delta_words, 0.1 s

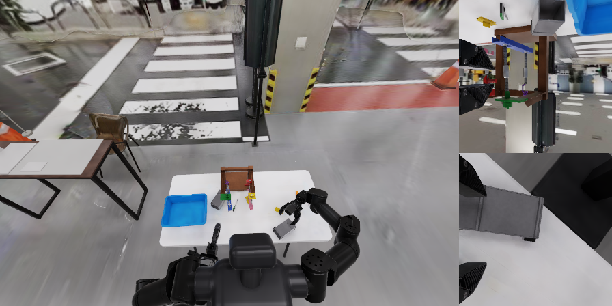R 348 1280 487, -28 94 -21, -64 -2 76, 82. L -106 1169 407, 22 0 98, -1 -100 0, 18. Camera 1376, -2 76 65, 100 3 0

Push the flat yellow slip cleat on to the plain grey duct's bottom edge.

R left 9 away 29 tipaway 5 ccw 6 tipright 4 open 1 L right 0 open 1
